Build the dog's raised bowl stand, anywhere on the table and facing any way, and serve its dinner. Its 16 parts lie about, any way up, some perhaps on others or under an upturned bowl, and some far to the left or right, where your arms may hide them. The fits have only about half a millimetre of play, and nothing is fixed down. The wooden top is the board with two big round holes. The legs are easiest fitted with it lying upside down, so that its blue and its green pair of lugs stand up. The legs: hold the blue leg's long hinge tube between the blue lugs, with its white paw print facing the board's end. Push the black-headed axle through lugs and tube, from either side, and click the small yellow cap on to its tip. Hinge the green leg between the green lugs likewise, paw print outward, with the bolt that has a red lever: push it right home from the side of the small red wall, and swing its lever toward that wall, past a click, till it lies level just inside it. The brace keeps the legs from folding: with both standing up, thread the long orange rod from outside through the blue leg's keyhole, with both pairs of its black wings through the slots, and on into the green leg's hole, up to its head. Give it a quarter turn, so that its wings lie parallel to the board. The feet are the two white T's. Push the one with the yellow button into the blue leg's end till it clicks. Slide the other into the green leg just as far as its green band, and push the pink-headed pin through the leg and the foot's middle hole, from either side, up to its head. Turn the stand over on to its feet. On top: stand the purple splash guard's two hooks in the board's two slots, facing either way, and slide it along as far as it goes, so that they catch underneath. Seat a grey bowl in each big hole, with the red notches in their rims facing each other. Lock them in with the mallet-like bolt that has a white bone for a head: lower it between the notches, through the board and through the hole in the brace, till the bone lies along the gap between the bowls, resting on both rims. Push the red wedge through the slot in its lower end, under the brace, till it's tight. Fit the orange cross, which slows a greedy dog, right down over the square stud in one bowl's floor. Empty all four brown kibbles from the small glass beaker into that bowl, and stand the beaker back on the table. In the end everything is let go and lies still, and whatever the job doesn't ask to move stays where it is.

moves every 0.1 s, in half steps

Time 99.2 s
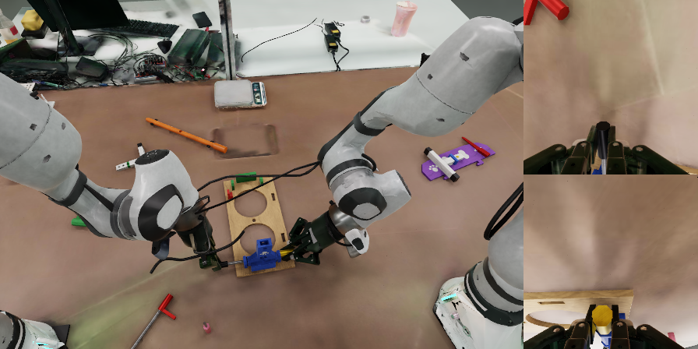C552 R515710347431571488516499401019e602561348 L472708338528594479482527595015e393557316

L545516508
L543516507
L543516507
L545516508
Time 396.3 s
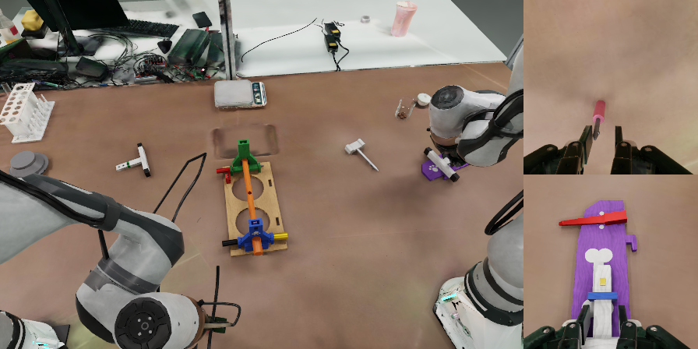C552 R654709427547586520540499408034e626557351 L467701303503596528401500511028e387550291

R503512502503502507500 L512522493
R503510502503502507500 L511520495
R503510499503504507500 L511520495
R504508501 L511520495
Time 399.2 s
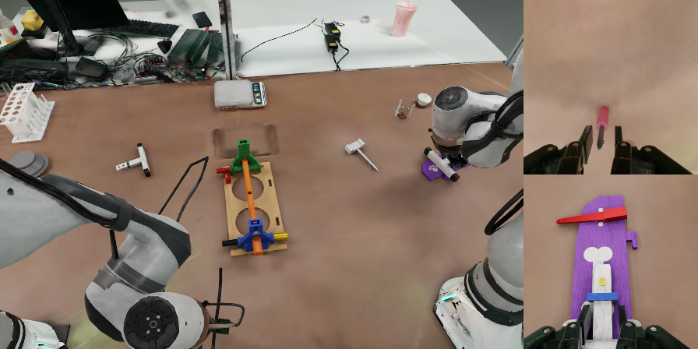C552 R655710427544587520539502408027e626558352 L468703302503597526400500509020e391551293

R500498500500500500467 L500500500500500500473
R501498498498500499481 L500500500500500500489
R503498499498500499481 L500500500500500500494
R503498499498500499481 L501500498500500500494
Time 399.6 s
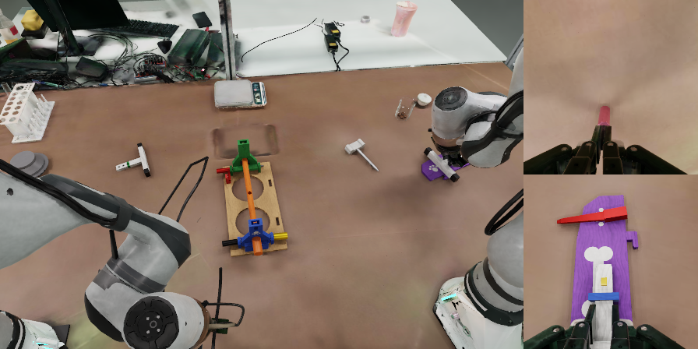C552 R655710427545587520539502408020e626558352 L468703302503597526400500509006e391551293

L501500498500500500494
hold
hold
hold
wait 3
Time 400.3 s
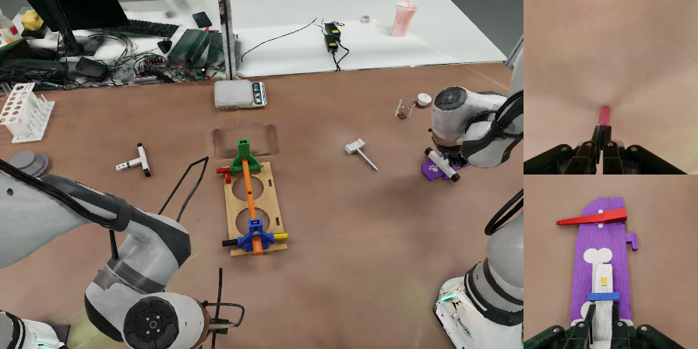C552 R655710427545587520539501408020e626558352 L468703302503597526400500509006e391551293

hold
hold
hold
hold
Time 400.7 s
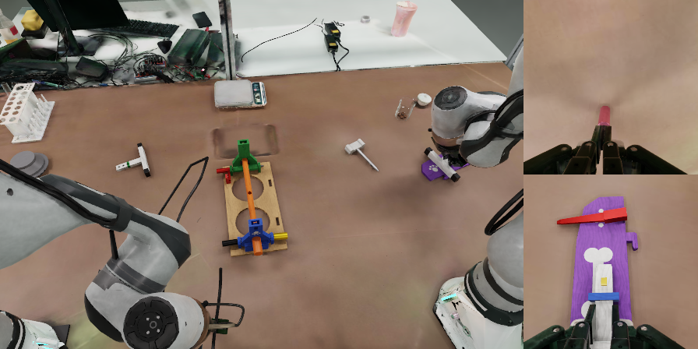C552 R655710427545587520539501408020e626558352 L468703302503597526400500509006e391551293

hold
R501472498 L500472500
R501444498 L500444500
R473416487495496504490 L493408524508506506494
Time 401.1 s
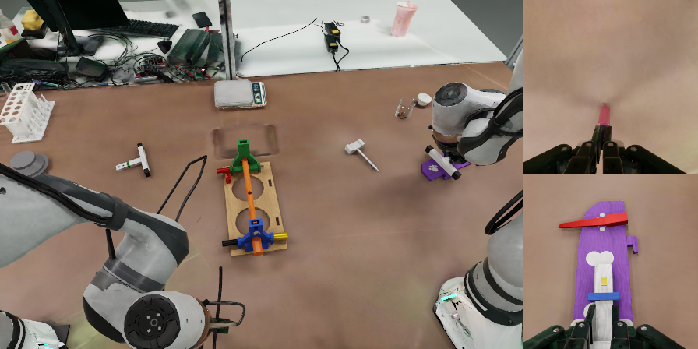C552 R655707429545587519539500408020e626557349 L469701302502597526400500508006e388550291

R444396468490490508490 L483380551518512509494
R420408450485486512490 L476386573524516511494
R411424439485486512490 L471402579526516512494
R412444437485486512490 L468426577523514513494
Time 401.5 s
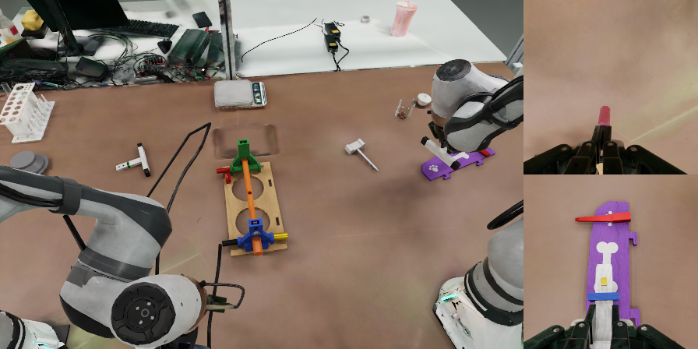C552 R645694425540590515544495410020e628551335 L467684312500593538401495513006e375547284

R437468451489490509490 L472458556514512512494
R439476455489490509490 L475468563516514513494
R437478458486490510490 L476468576519516515494
R425476458483488511490 L475460589522516517494
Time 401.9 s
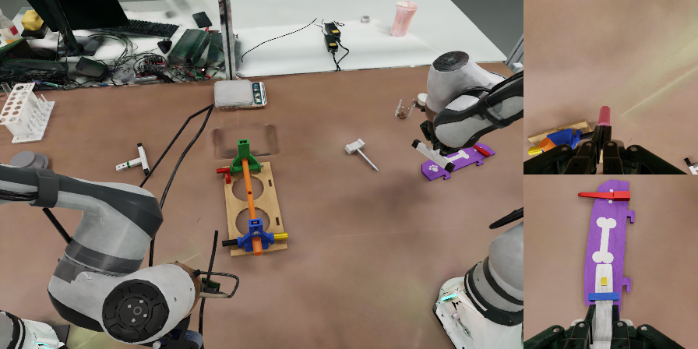C552 R634690418535593509549490414020e629549326 L463678320497588547402488516006e370547282

R442478469489490509490 L481468572517514514494
R439474469489488509490 L483464573519514515494
R437474465486488510490 L484460576521516516494
R426472460482486512490 L480456585524518518494
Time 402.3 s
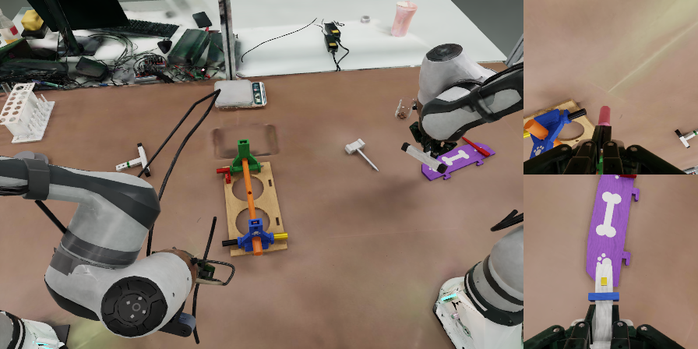C552 R624686413530595503556485418020e629549322 L460673329495582556404480520006e368547280

R442476471489490509490 L486466568517514514494
R439474476489488509490 L486466568519514515494
R438472478486488510490 L486464572521516516495
R427470473482486512490 L482460582524518518495
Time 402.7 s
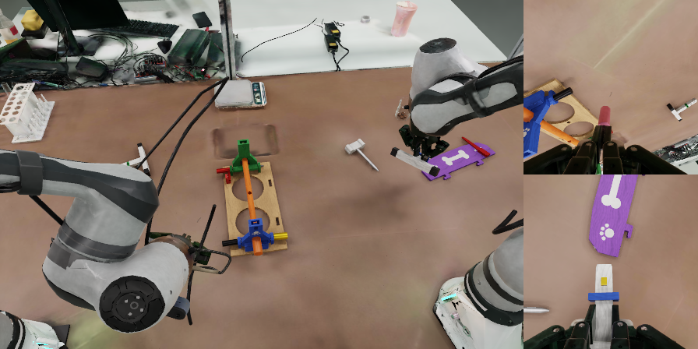C552 R614684407524597496562482424020e629548319 L458668339494575566406473522006e367547279

R444474487487490508490 L485470562518514517495
R441472487487488508490 L483470566518514517495
R436472484485488509490 L482468567521516519494
R425470479481486511490 L478464577524516521495
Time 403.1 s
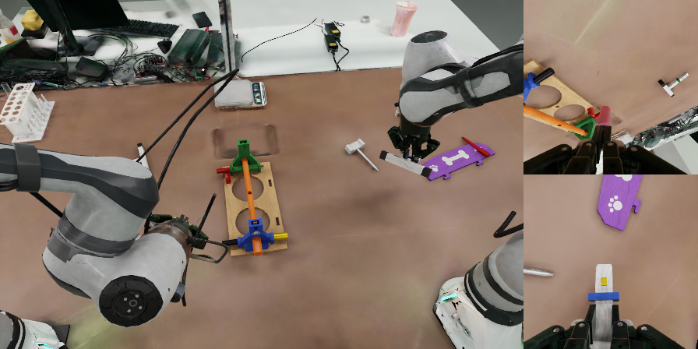C552 R603680401519598488569478431020e629548318 L457663348494567574409465524006e366547279

R444476490487490508490 L480474559518514517495
R442476490487488508490 L479472561518514517495
R438478488485488509490 L478470567521516519495
R427476483481486511490 L475464577524516521494
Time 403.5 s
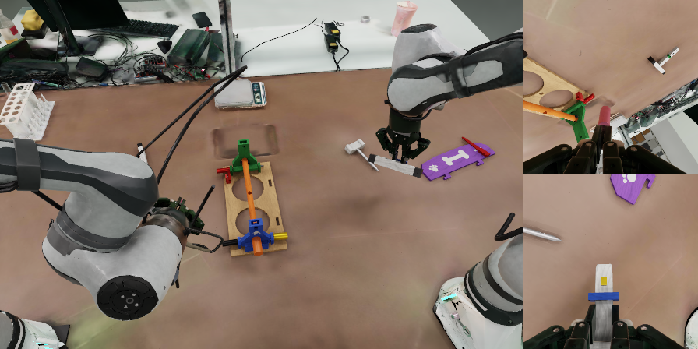C552 R593676396514597480576477439020e628548318 L455659357495558582413457525006e366547279

R420476483479484510490 L472462582526516522494
R417478484478484512490 L473460585528516523494
R418484486477484509490 L471462584526516522495
R417488491477484509490 L470462586526516522495
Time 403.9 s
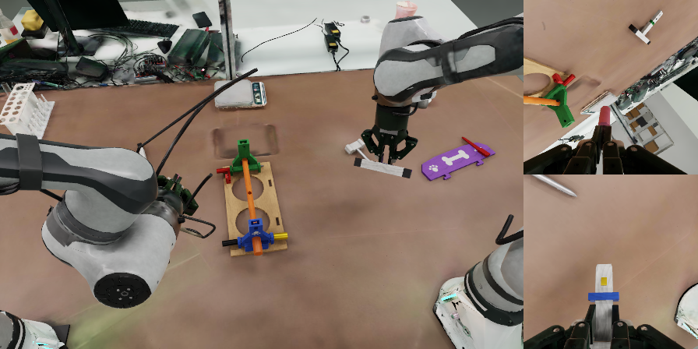C552 R581671389508595470584477450020e627548319 L452653369497544590419446524006e366547278

R416492493476484508490 L469462587526516522495
R418494494476486508490 L469462587527514520495
R420496495476486508490 L468462589526512519495
R420496498476486508490 L469462587524512518495
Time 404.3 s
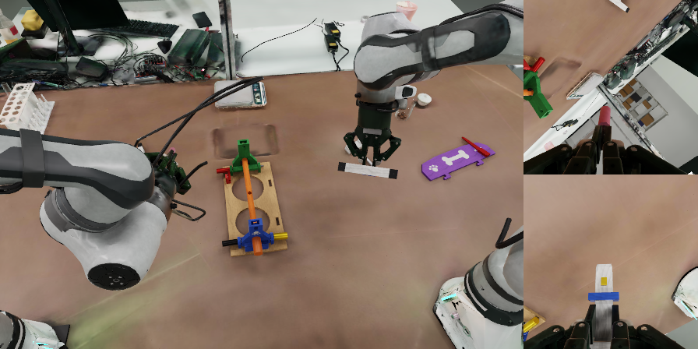C552 R568667383504591458590478462020e622549323 L448646382501530595426436521006e367547279

R418496496476486508490 L469464590522512517495
R441502506483492503490 L475478567516508513495
R441504506483492503490 L475480567516506513495
R436504503483490503490 L477478571516508513495
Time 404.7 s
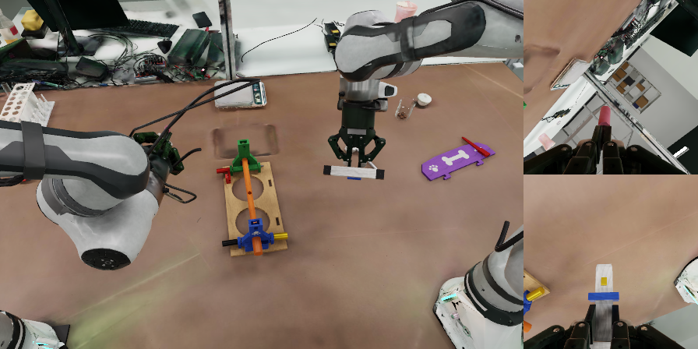C552 R557664378503586449594480471020e617550327 L445639393505519598431430517006e367547280

R426498496479488506490 L475474582517510514495
R441504506484492502490 L476486568511506512495
R436506506484490502490 L480492563508504510495
R431506502483490503490 L487494559506504509495
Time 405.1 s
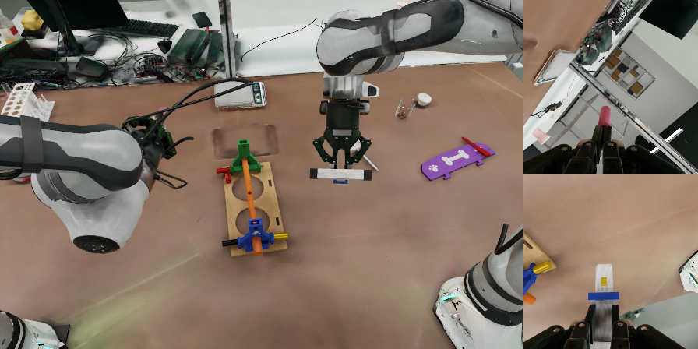C552 R548661373502581441597483481020e612552331 L441635401508511599435425513006e367547281

R420502498479488506490 L492492562506504509495
R438508507484492502490 L494498553504502508495
R433510506484492502490 L498508542
R430510504483492503490 L503516531
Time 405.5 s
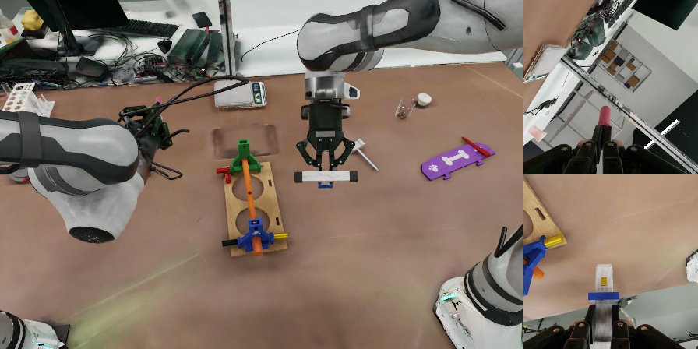C552 R539658369503576435598487489020e608554335 L440631405509507599436424511006e367547281

R420508498481490504490 L508520524
R438512507487494501490 L506522523
R433514506487492501490 L506520523
R428514503486492500490 L505520522
